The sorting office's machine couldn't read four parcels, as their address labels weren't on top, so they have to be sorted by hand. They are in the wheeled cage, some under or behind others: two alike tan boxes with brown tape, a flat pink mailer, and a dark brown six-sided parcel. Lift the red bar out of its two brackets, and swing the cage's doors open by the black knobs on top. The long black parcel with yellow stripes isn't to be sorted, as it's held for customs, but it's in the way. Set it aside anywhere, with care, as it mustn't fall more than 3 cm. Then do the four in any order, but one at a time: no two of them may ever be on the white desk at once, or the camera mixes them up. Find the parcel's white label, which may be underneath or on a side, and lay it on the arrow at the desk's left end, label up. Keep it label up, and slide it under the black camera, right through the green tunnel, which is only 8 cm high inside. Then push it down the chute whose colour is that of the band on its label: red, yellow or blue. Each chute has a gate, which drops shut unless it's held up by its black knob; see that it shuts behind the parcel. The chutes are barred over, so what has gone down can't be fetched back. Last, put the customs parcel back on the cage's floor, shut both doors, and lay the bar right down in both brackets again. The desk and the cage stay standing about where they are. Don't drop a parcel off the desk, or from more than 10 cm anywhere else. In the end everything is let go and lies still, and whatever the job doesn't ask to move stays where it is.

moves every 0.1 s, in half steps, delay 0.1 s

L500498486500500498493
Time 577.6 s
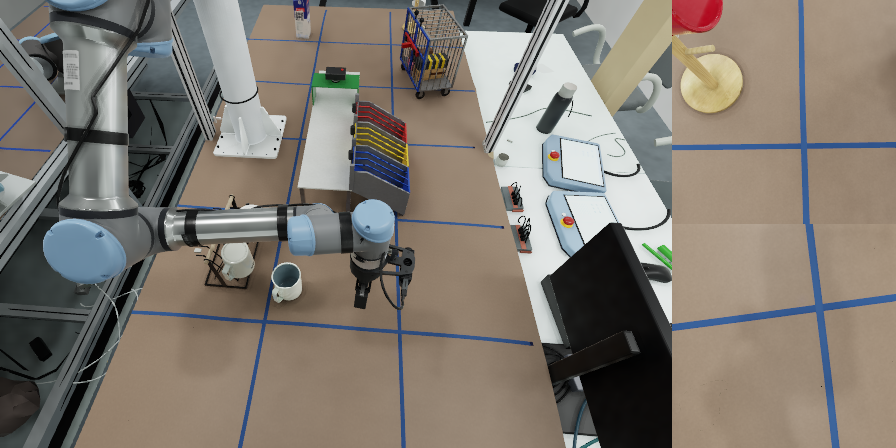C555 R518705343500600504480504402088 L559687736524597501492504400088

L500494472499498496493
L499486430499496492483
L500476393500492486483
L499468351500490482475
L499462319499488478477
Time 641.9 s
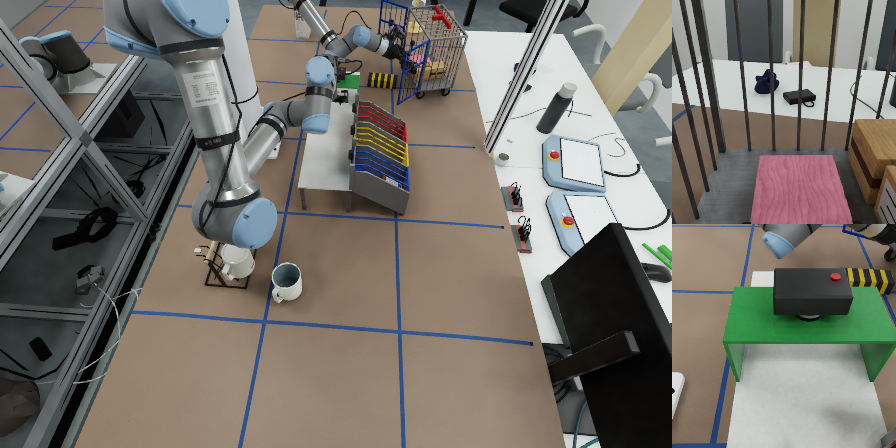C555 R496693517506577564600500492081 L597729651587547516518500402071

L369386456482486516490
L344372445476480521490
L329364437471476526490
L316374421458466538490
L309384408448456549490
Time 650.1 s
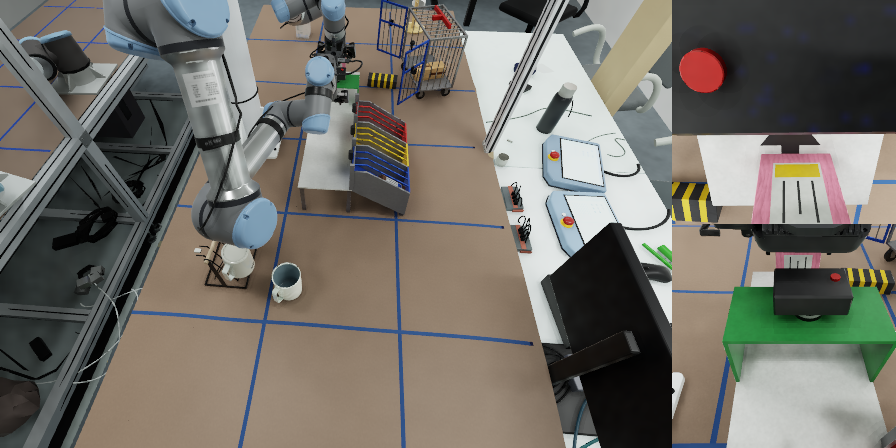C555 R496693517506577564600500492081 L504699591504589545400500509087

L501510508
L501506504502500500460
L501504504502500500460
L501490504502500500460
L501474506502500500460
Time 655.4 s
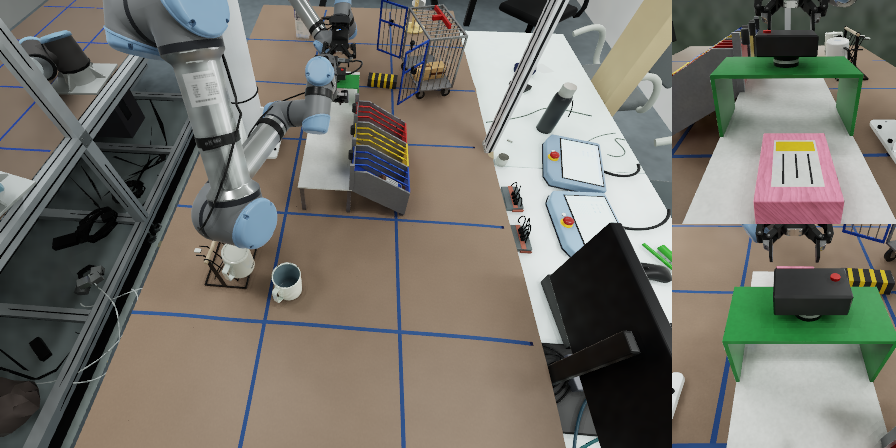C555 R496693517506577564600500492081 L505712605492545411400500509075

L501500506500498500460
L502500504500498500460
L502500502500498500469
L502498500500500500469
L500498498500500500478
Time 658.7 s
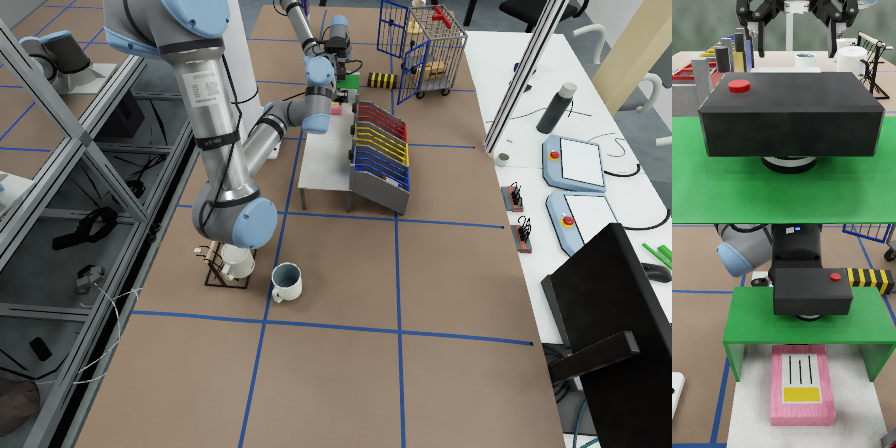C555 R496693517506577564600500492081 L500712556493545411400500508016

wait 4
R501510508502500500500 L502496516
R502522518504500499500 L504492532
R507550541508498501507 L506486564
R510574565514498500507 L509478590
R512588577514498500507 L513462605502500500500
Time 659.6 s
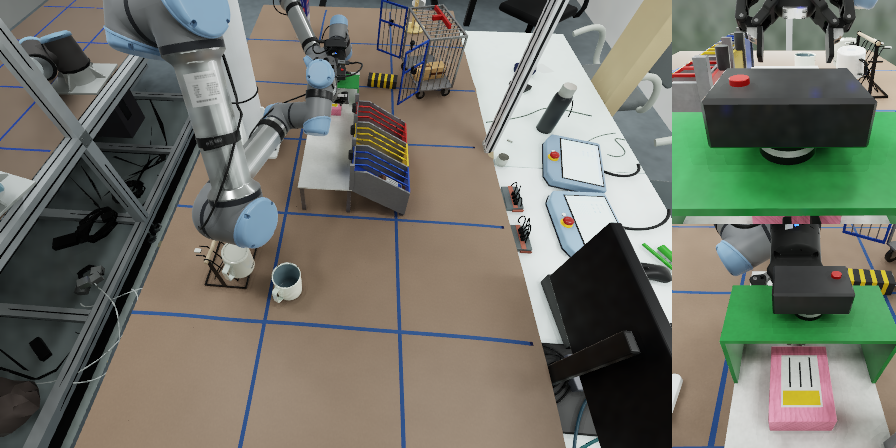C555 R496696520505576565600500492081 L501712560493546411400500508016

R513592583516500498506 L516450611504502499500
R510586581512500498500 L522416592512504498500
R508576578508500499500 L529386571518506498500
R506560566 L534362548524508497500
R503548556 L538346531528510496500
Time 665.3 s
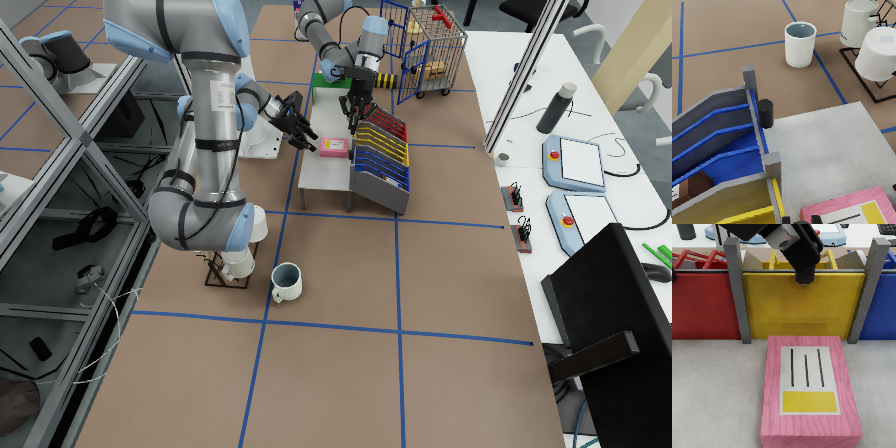C555 R484712483570571494492499400047 L517690480478577440406500533018

R550504494501500492469 L500426502
R573506491498500486469 L500432502
R595504490499500480482 L500450502
R610502490499500476500 L500466502
R618500489498500472500 L500480502
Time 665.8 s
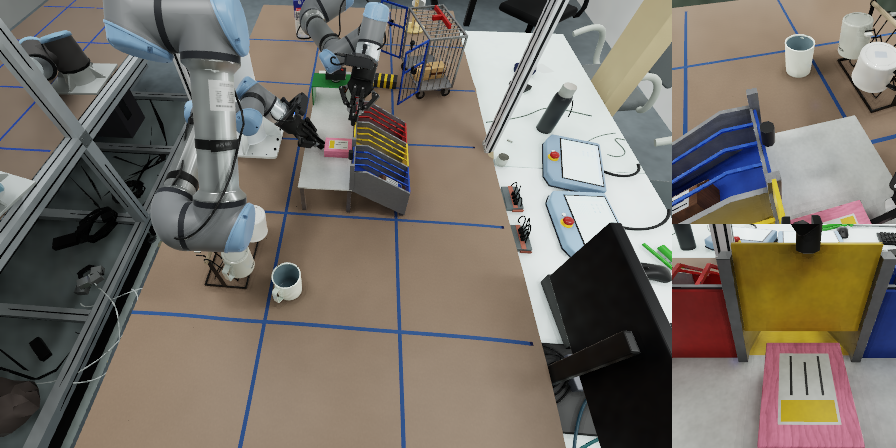C555 R494712482574567494492500400016 L516681480478577440406500533018

R620500489498500472500 L500488502
R603500489497500474500 L500494502
R588500491497500478500 L500496502
R560500492498500486500
R538500495499500490500
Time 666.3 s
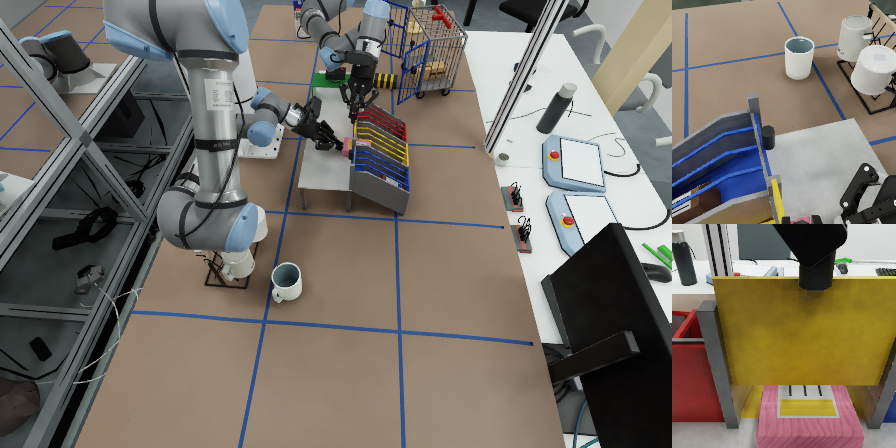C555 R509712481582556493492500400016 L516680480478577440406500533018

R522500497
R512500498
R508500497
R504500498
hold
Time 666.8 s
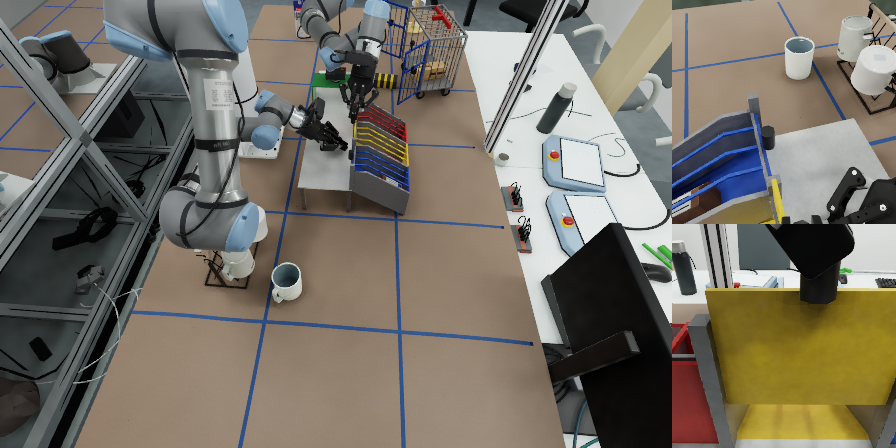C555 R511712481584554493492500400016 L516680480478577440406500533018

hold
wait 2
R490492499501500508500 L500512500
R478484501502500516500 L500526500
R452460504502500530500 L500548500
R430438507503500542500 L500570500
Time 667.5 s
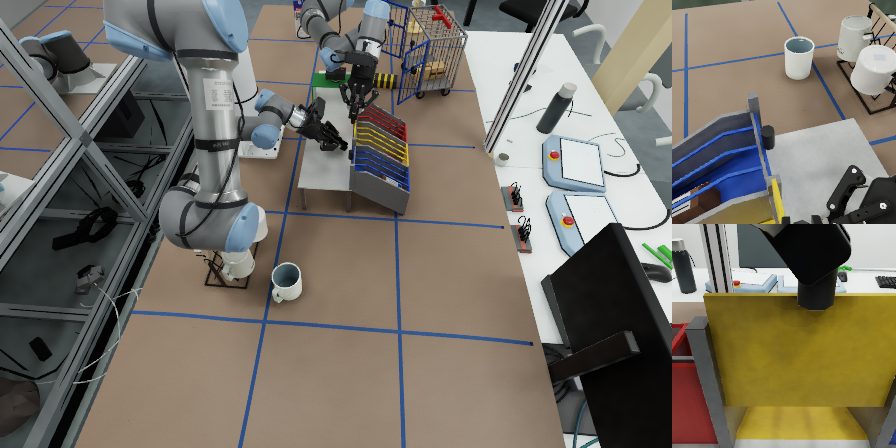C555 R510711481582557493492500400016 L517682480478577440406500534018

R420424506504500544500 L500572502
R416418507504500544500 L500566502
R428428505503500536500 L500548502500500500527
R442442503504500528500 L501532504500500500527
R462460503502500518500 L501518504500500500527
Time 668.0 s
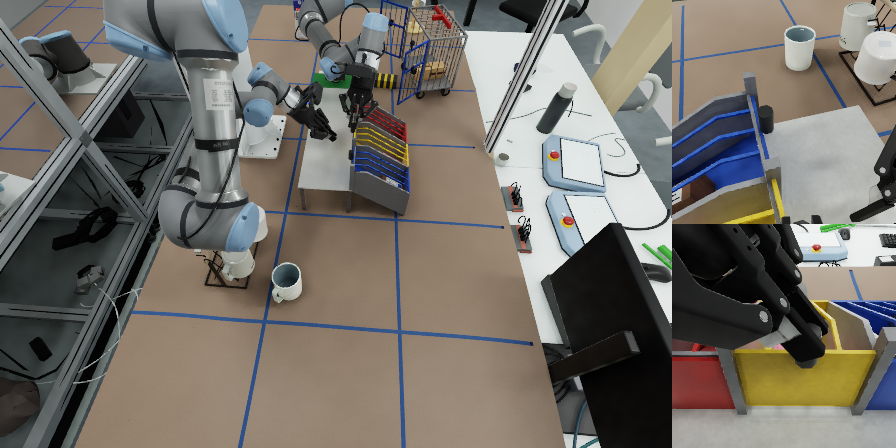C555 R499701482568573494492499400016 L516690479478577439406500534018

R476476503502500512500 L501510504500500500527
R486486502501500506500 L503494510500500500521
R492492503 L504480518502500500506
R496496502 L511440535
R498496502 L517402552
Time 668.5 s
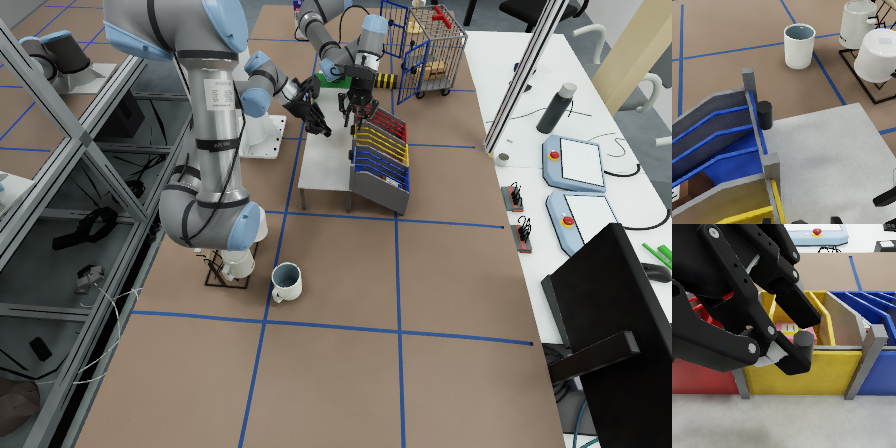C555 R496698482564576495492499400016 L516690480478577440406500534045

R495492509500490500500 L522386594500488500500
R492488515502480500500 L525380632500478500500
R484474534502450498500 L524404674500462500500
R474462550501422496500 L522430705500450500500
R471454572501392496510 L521452725500440500500
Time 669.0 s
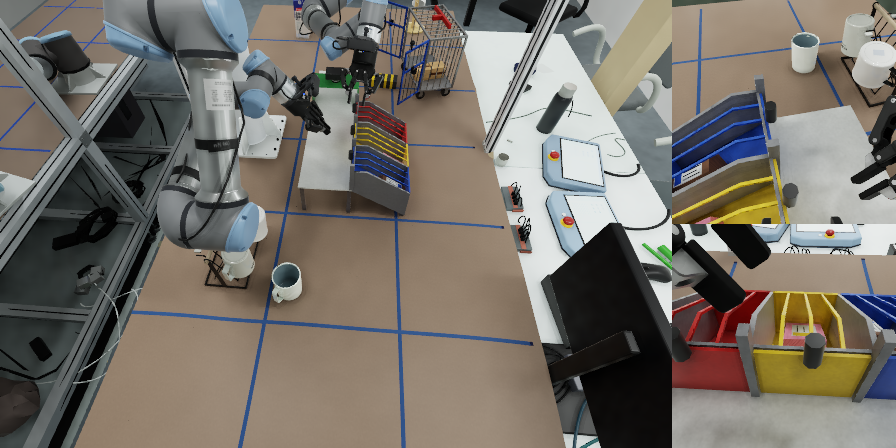C555 R495696484564576503505500400016 L520674498485577438403500524045

R469450589501372494510 L518466738500434500500
R483462605501358494540 L519472744500430500500
R497478615499350494540 L518476748500430500500
R509492620499348496540 L518476748500428500500
R518502623499350496540 L518478748500428500500
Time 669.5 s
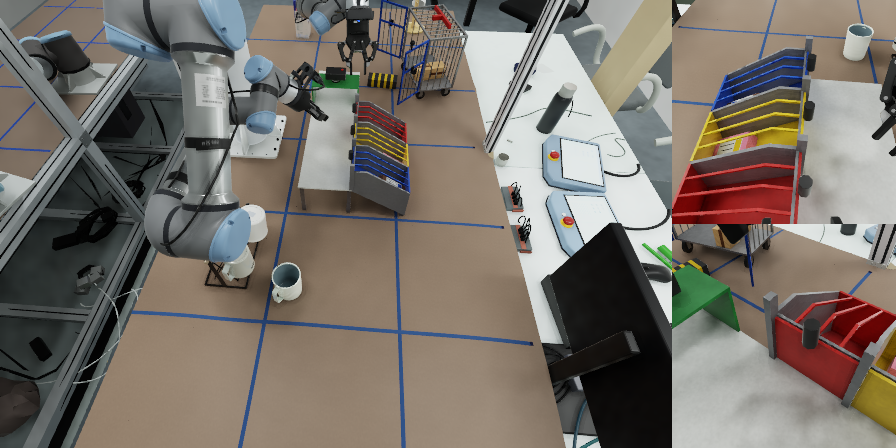C555 R492691500547577544567501426040 L523671534507577436401500489045

R520504610500364498540 L522482749498426498500
R520506596500380498526 L526488749498424498500
R519504572500408498517 L541506741495418495505
R515502555500430500515 L556522733495412491505
R513502535500456500500 L576548714492406487519
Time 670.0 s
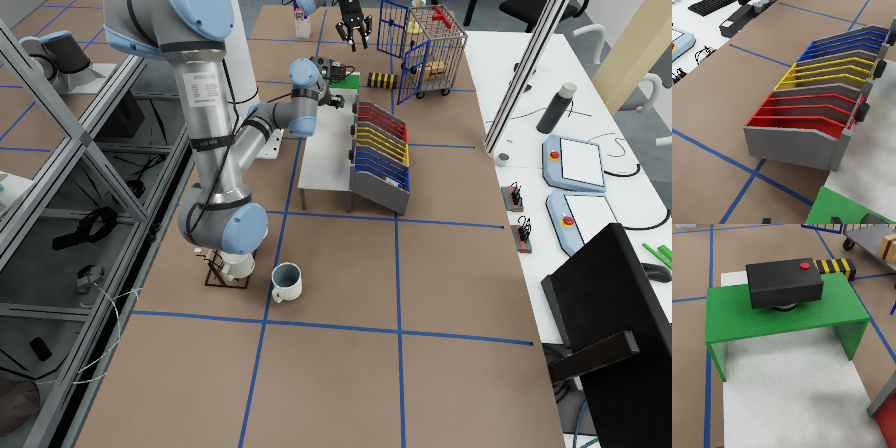C555 R495692515512577563598500481081 L527670571532576444413501451045

R508500519500474500500 L590570696492402483519
R505502509500486500500 L607592676489400477522
R504502503500494500500 L619608658489398475521
R502502500 L628624647489398473520
R502502500 L631630641488398471516
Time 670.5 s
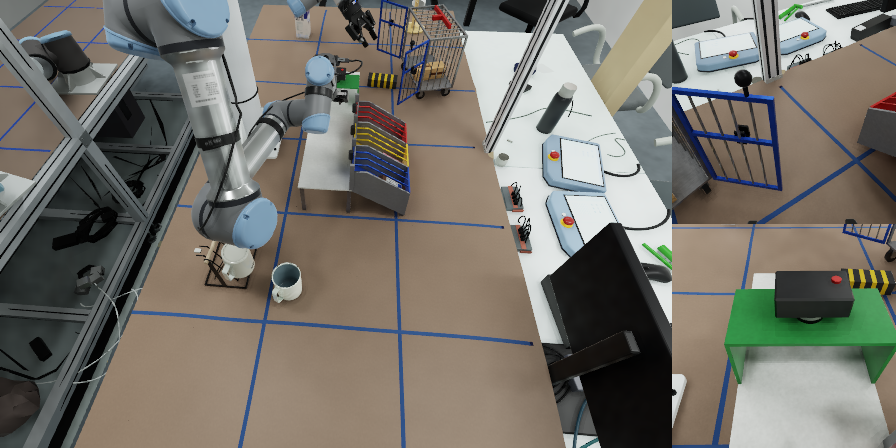C555 R495692518505577564600500492081 L543683598564569466450504414069

R502502498 L632634634488398471511
L632636632490398469509
L632632616490410471500
L630628600492422473500
L631620576495444476500
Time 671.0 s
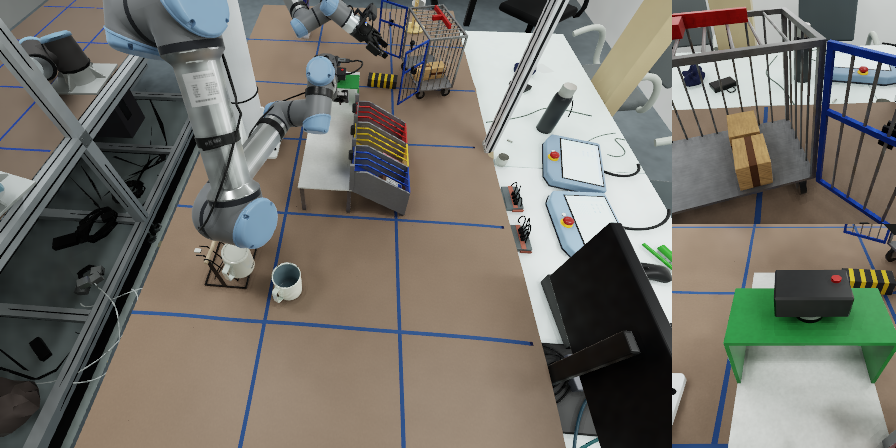C555 R495692517505577564600500492081 L563704617582557502500503400080

L630614556497460478500
L626600538498476482500
L618590525500486484500
L595570516500494488500
L574554511501496492500
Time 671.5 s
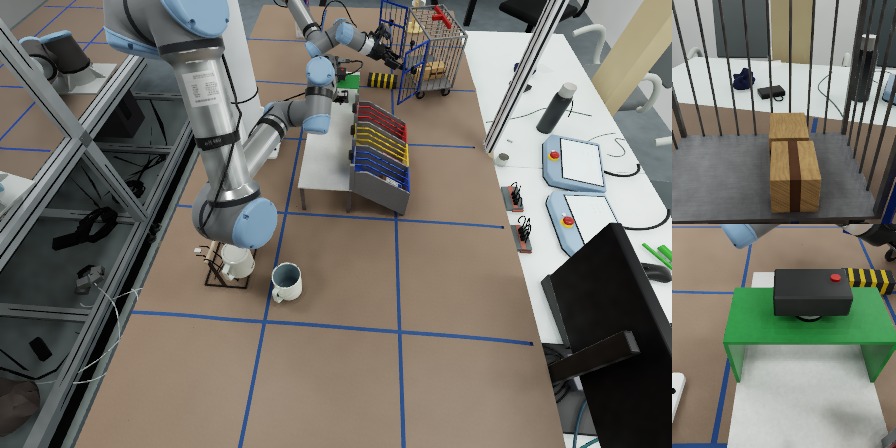C555 R496692517505577564600500492081 L581720624586549515517500401080

L549532506
L531518504
L518508502
L510502503
L506500501
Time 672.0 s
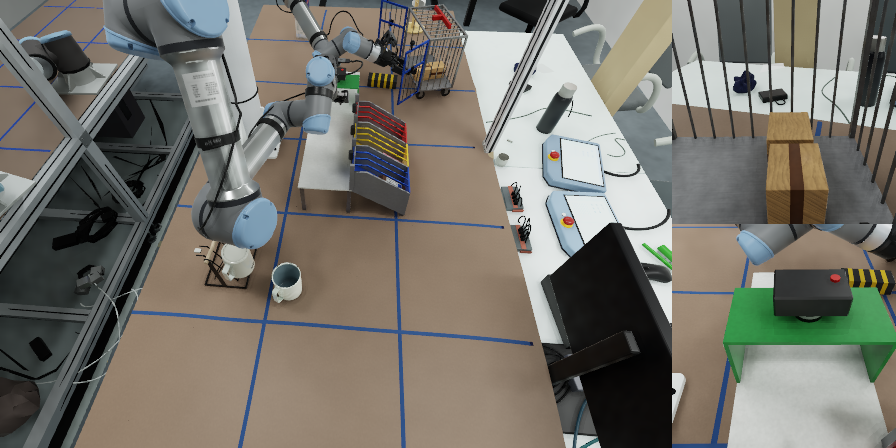C555 R496692517505577564600500492081 L587725624587547516517500402080

L504498501
hold
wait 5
L510504503
L521508503
L543518509
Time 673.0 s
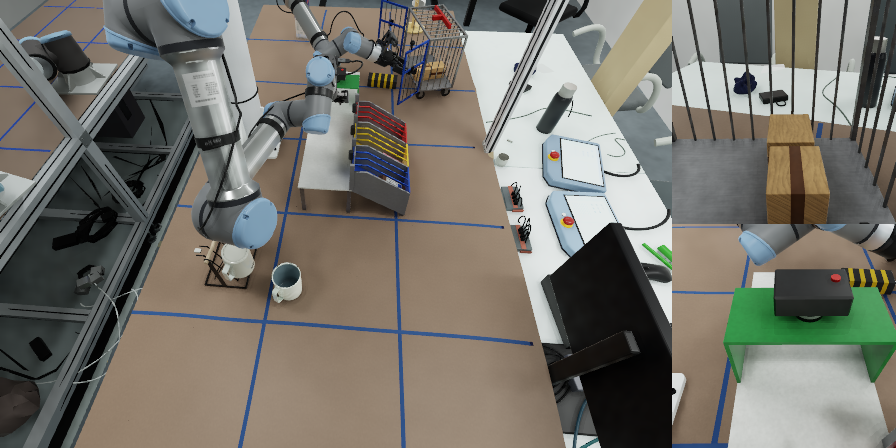C555 R495692517505577564600500492081 L588724625587547516518501402080

L562528510
L576532512
L582536514
L572530513
L560524510
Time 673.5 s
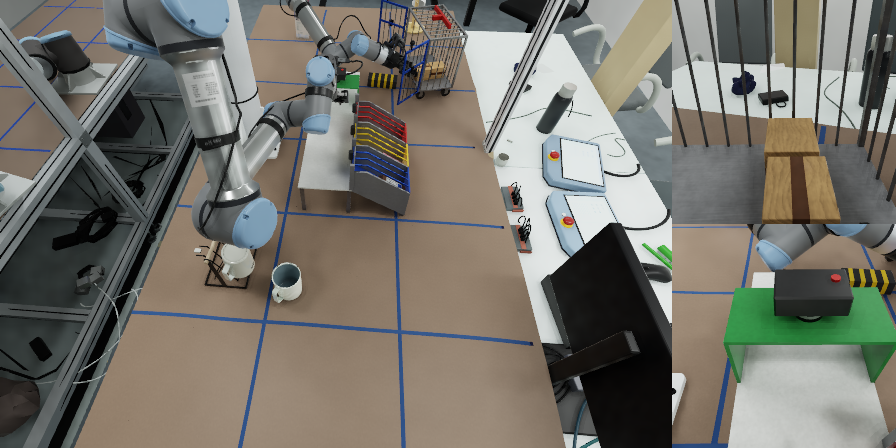C555 R495692517505577564600500492081 L598729626587547516518501402080

L539516507500500500460
L523510505500500500460
L510506503500500500460
L504504499
L502502500498500500460
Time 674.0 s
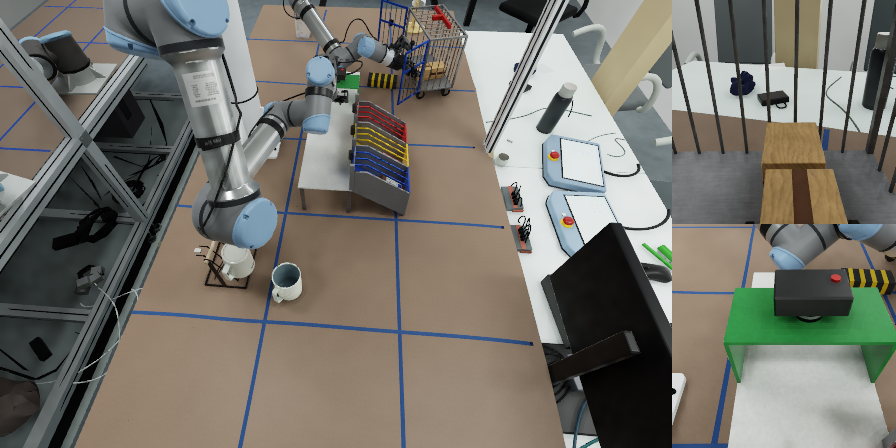C555 R495692517505577564600500492081 L603730627587547516518501402055

L500502500498500500460
L492488499500500500460
L486476498500500500460
L461454495500506500490
L439434496500510500490
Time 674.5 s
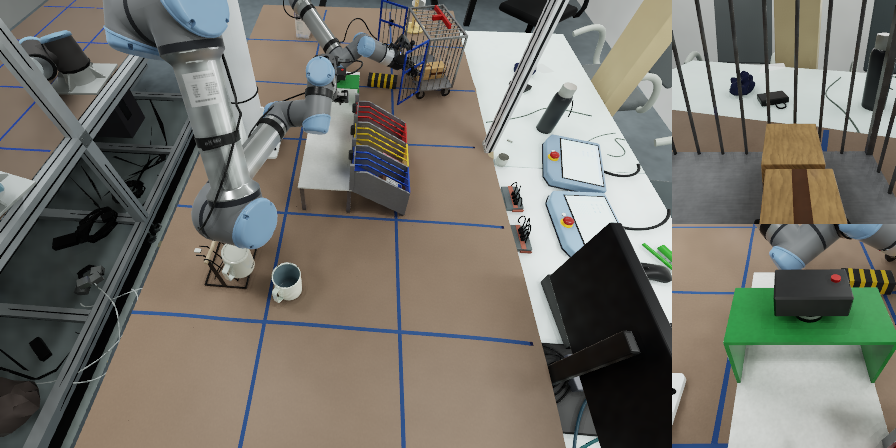C555 R495692517505577564600500492081 L602729627587547516518500402055

L400410493500520500490
L368392493500526500490
L339380486500538500490
L320374483500546500490
L306386462500568500490
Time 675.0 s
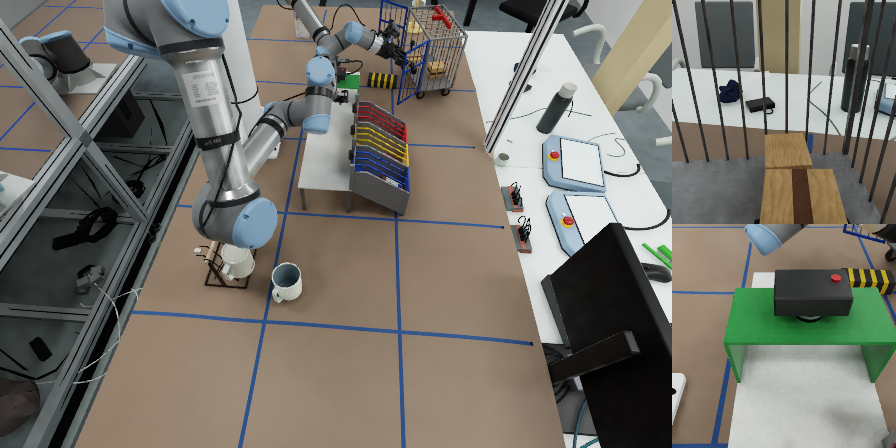C555 R495692517505577564600500492081 L585714626588547504505500400055

L298400447500586500490
L295424427500606500490
L293444414500620500490
L292456406500630498490
L292464402500636498490
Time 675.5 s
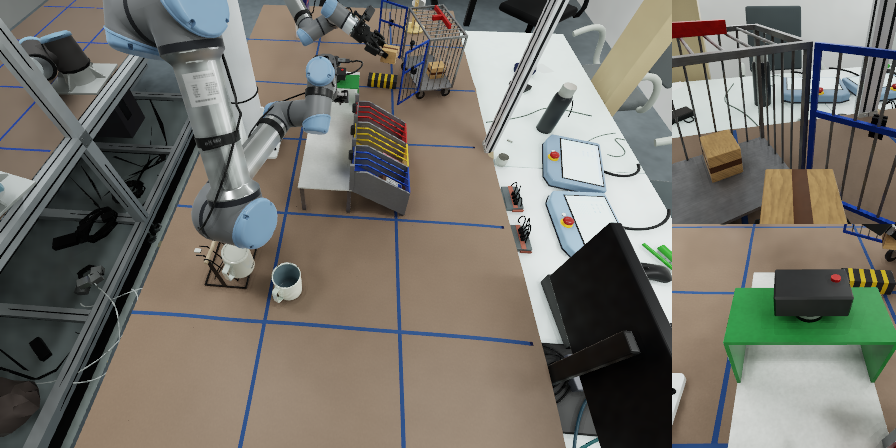C555 R495692517505577564600500492081 L555703616578548461456499410055

L290468402499638496490
L292472406499638496490
L297474411498636496490
L302476414498632496490
L323486424498618498490
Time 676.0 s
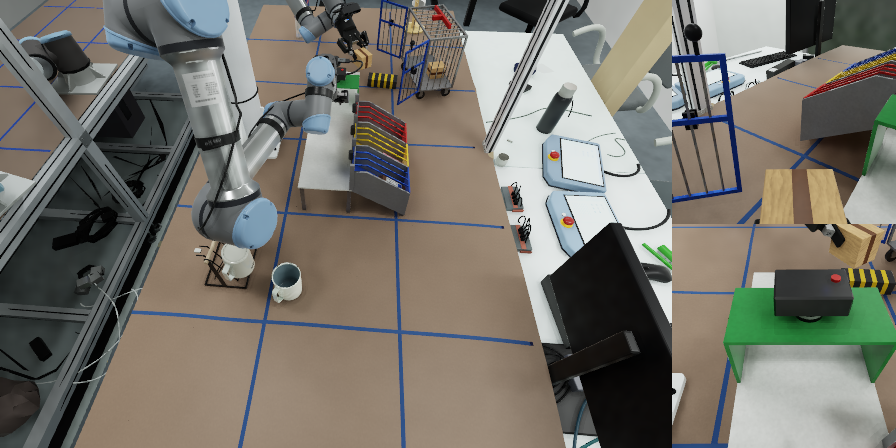C555 R495692517505577564600500492081 L525699601534548419408499461055

L345494435500604498490
L387520456500576498490
L424542471500552498490
L456552484500530498490
L475554491500516500490
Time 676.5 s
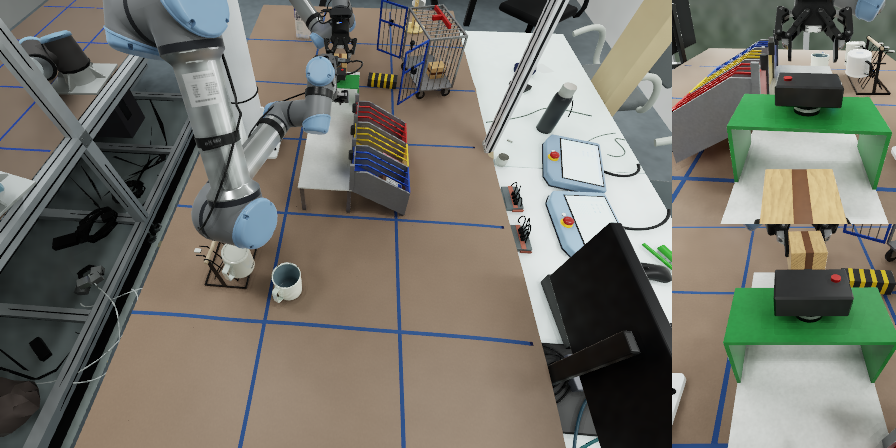C555 R495692517505577564600500492081 L506701593496547412400500504055

L485540494500508500490
L492526497
L496514499
L496508499
L498504498
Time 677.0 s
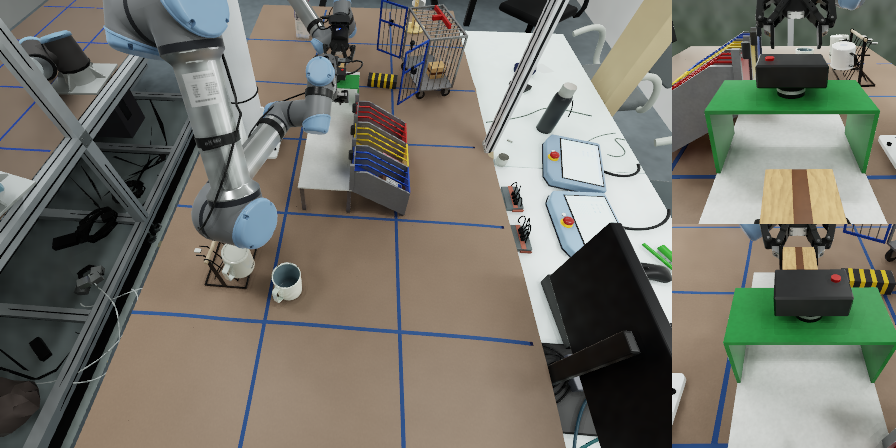C555 R495692517505577564600500492081 L505706592493547412400500508055

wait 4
L500504500
L500510500
L500516500
L500520500
L500516500500500500525
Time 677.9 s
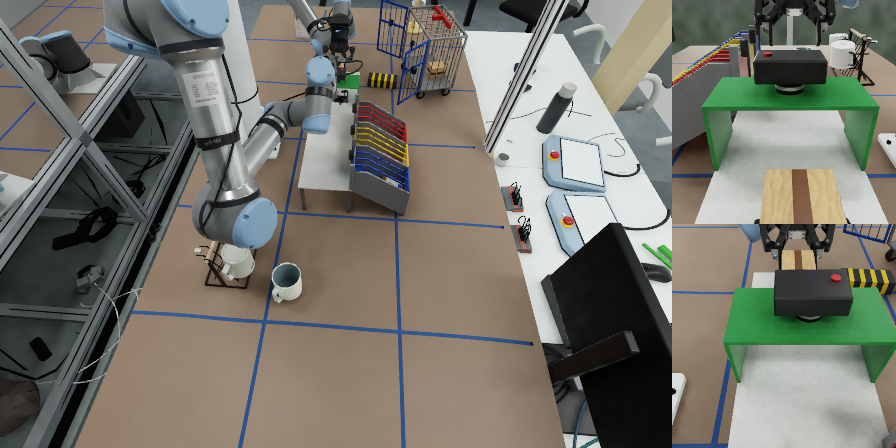C555 R495692517505577564600500492081 L504708592493547412400500508055

L500512500500500500525
L500508500500500500525
L500504500500500500525
L500486500500500500522
L500470502502498500507
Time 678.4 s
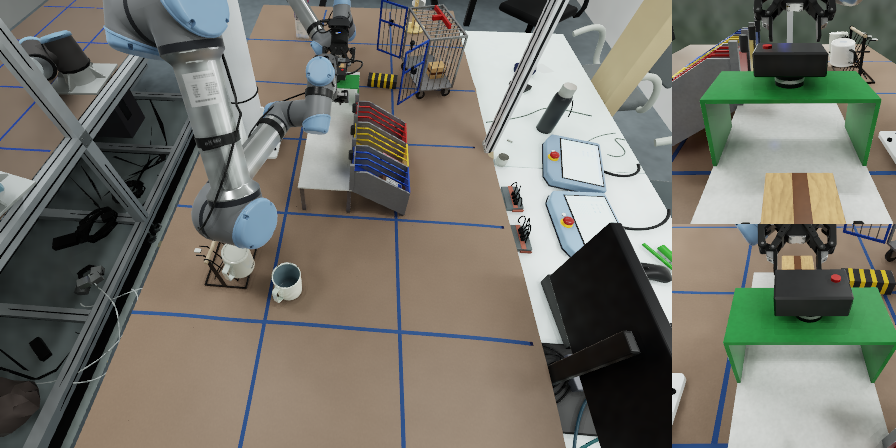C555 R495692517505577564600500492081 L504709592493547412400500508080

L502444500514486502500
L502422502527474507500
L504428499548454514505
L504440499565436520505
L502456500578424524508
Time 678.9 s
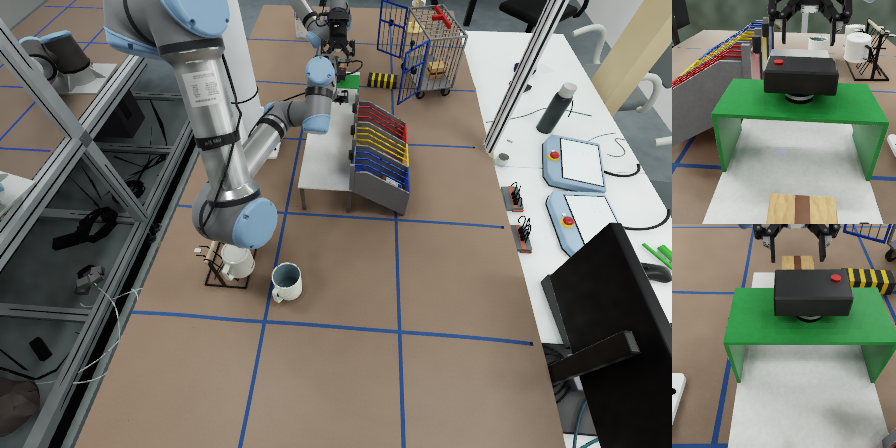C555 R495692517505577564600500492081 L505701591502558419400496494080

L498468502584416528508
L497474506586414529500
L495476509589412531500
L499480510588410543500
L502482512588404555500
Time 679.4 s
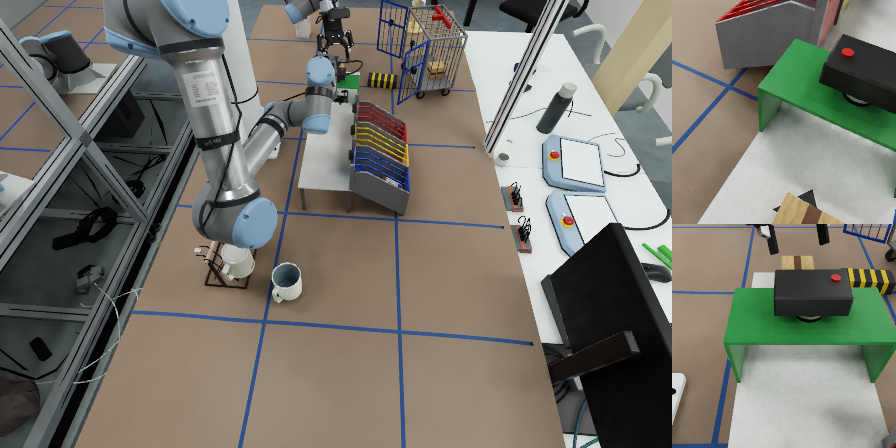C555 R495692517505577564600500492081 L506698590518586452411493454088

L508486513584398574500
L512488513580390591500
L518488512575384601500
L519488510570380608500
L519484504559390599500
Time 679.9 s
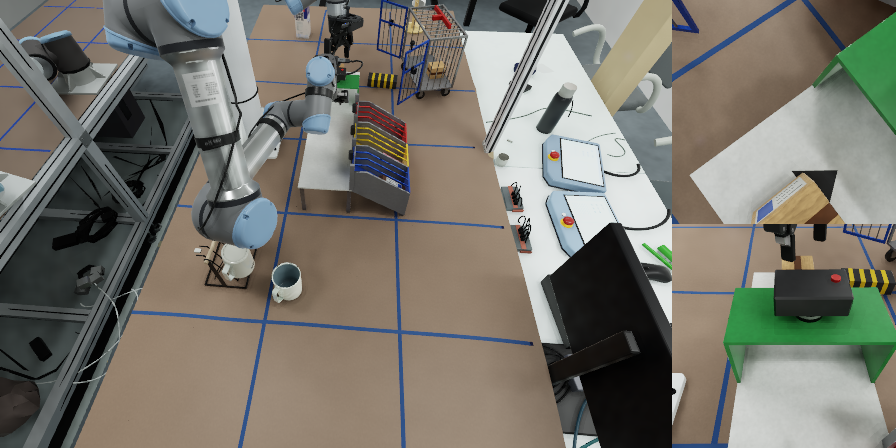C555 R495692517505577564600500492081 L507700591495600493445492417088

L518480498549402586500
L515480492534424564500
L513484492524444547500
L509488495516464530500
L508492497508478517500
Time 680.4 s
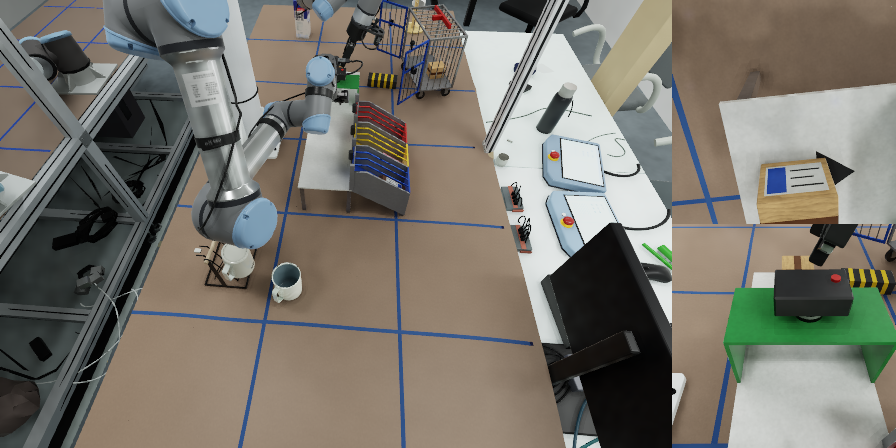C555 R495692517505577564600500492081 L509698591459591504487498401088

L504494499505488509500
L504496499502494504500
L502496502
L502496502
L502496502
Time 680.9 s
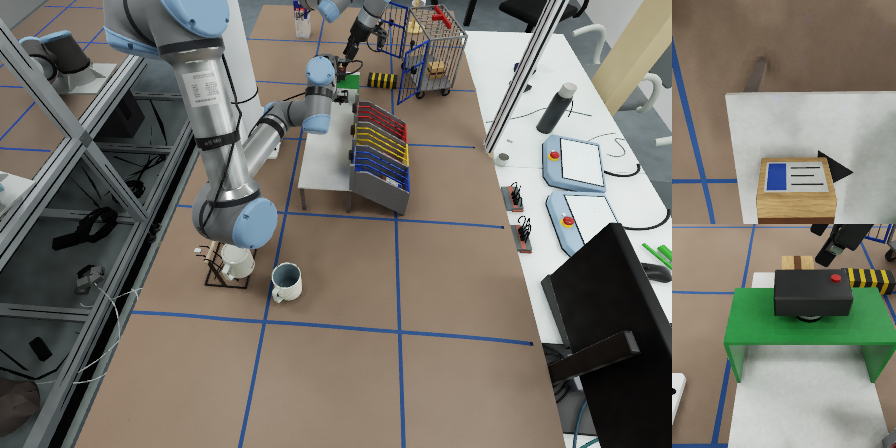C555 R495692517505577564600500492081 L510698591455589504491500400088

hold
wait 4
L490514499
L482530500
L468556504
L458578505
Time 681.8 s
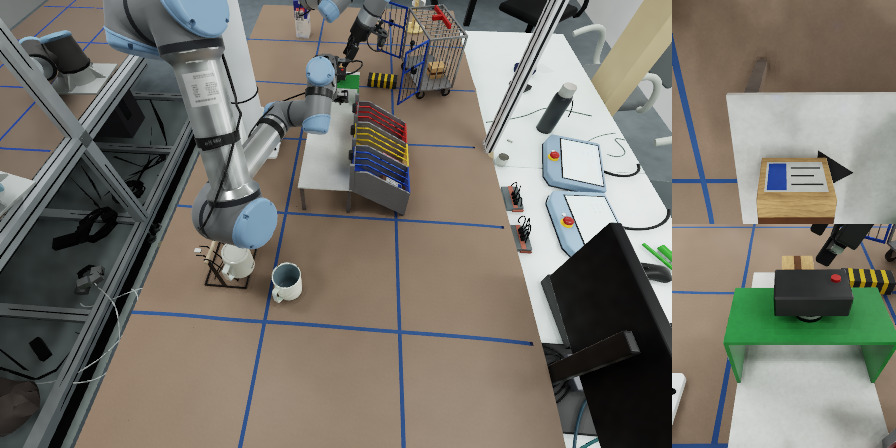C555 R495692517505577564600500492081 L509699591455589504492500400088

L458576505
L462570505
L472552506500500502460
L482534504500500502460
L490520503500500502460
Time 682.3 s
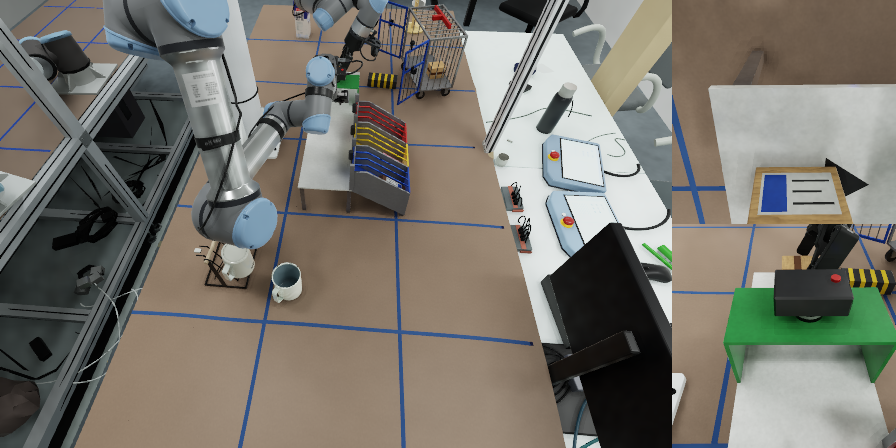C555 R495692517505577564600500492081 L504708591455589503492500400088

L494512503
L496506502500500500460
L496506502502500500460
L496490502502500500460
L496474502502500500460
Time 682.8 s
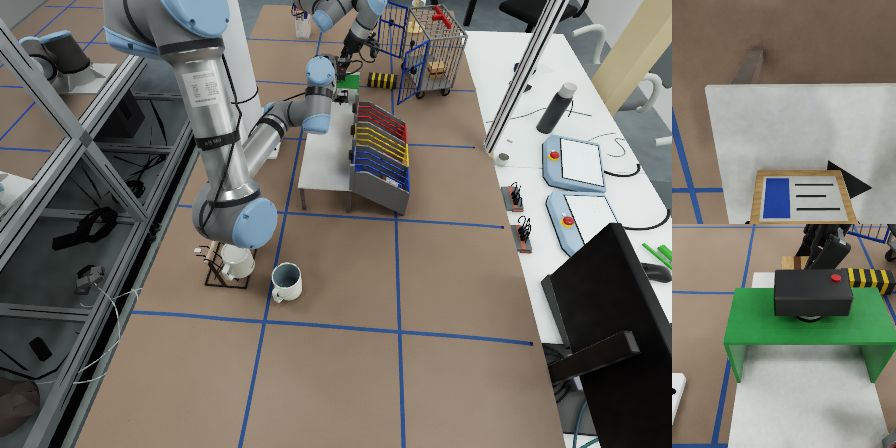C555 R495692517505577564600500492081 L504709591455589503492500400067

L496454502486514488490
L498434498471528476490
L502444498448550456490
L502460498430566440490
L503474496416578428490
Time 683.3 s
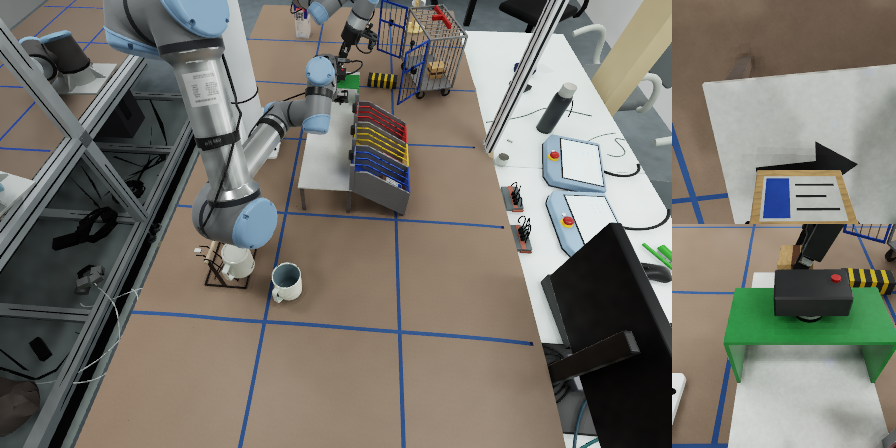C555 R495692517505577564600500492081 L504702592466594496477488403067

L499484494408586423490
L497486492405588419490
L495486493403590418490
L495484493398592414490
L493484493396594412490
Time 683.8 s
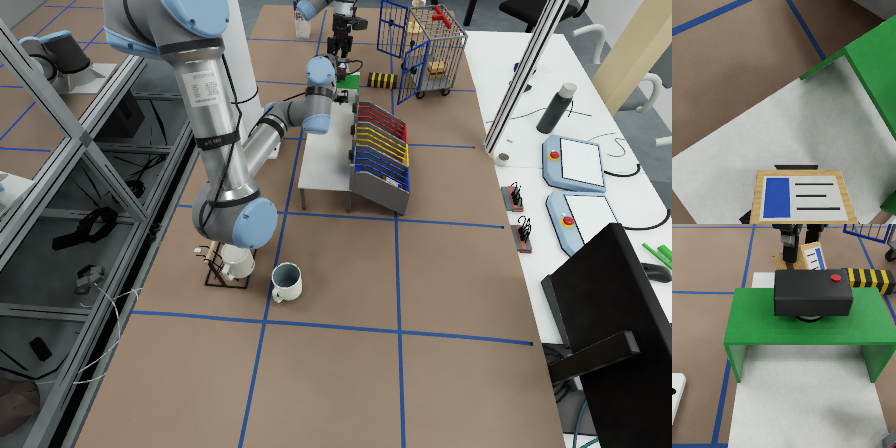C555 R495692517505577564600500492081 L505700590493592461432467434067

L492486497394596411490
L490486499392598409490
L488492504396594412490
L487496508403588416490
L487520512421572432490
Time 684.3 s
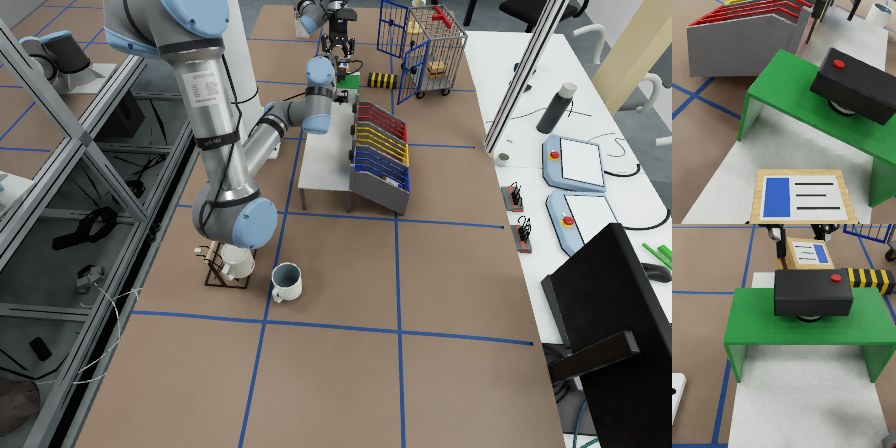C555 R495692517505577564600500492081 L505699588500567426404479481067

L487542512439554447490
L487552512459536465490
L491556509477520481490
L495542507489510491490
L496530502496504497490
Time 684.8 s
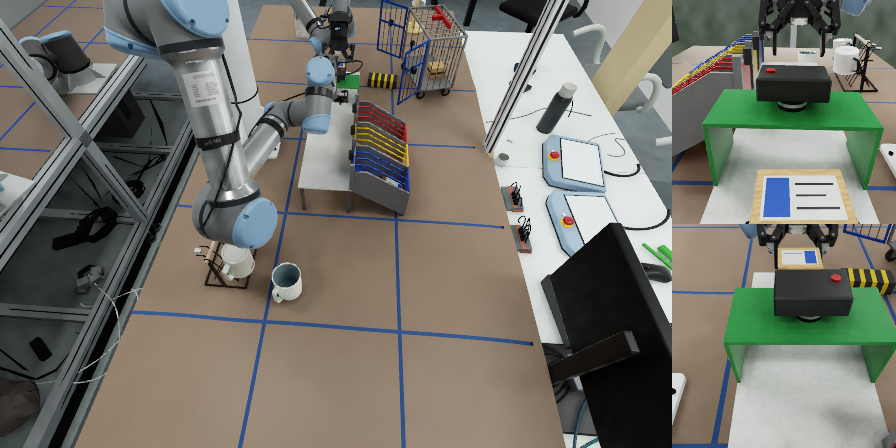C555 R495692517505577564600500492081 L504705589493546412400499507067

L498518502
L498512500
L498508500
L498506500
hold
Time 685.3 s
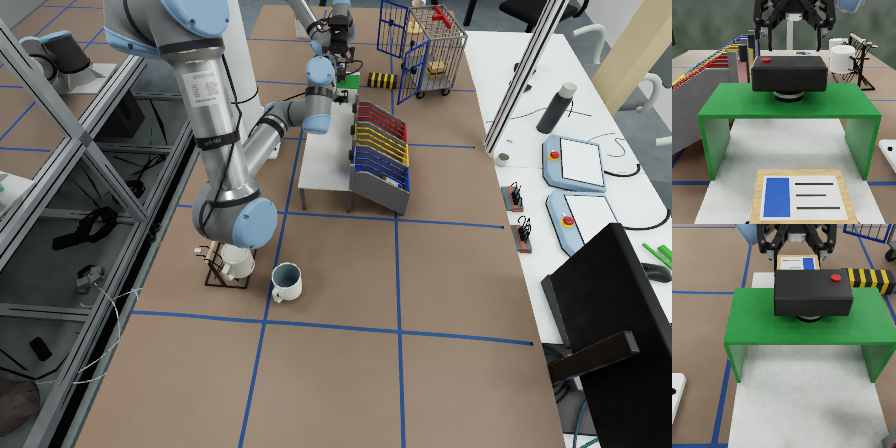C555 R495692517505577564600500492081 L504707589493546411400500508067

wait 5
L502504502
L500510502
L501514504498500500490
L500518502
L500514502498502500521
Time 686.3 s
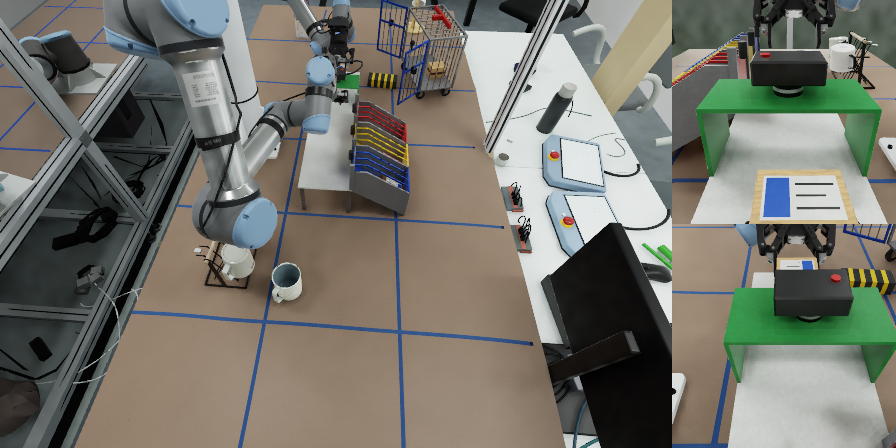C555 R495692517505577564600500492081 L503708590493545411400500508067

L500510502498500500521
L500506502498500500521
L500502500500500500521
L502504512500500500518
L503506524
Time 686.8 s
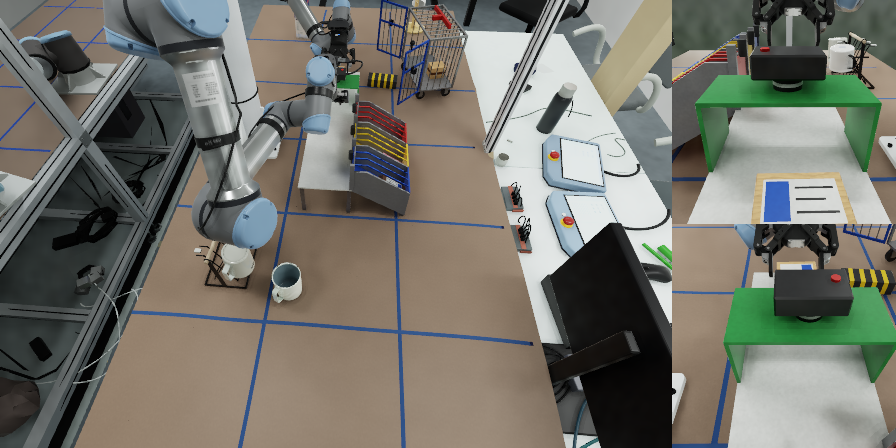C555 R495692517505577564600500492081 L504709590493545411400500508087

L504510546
L506514566
L506514566
L506512560
L504508544502500500460
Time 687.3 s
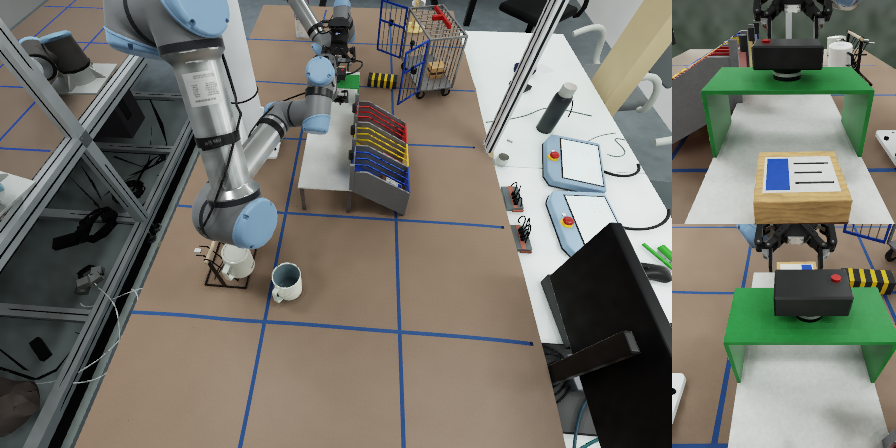C555 R495692517505577564600500492081 L504711597493545411400500508087

L504506528502500500460
L502502518502500500460
L501502510
L501500506502500500460
L501500504500500500460
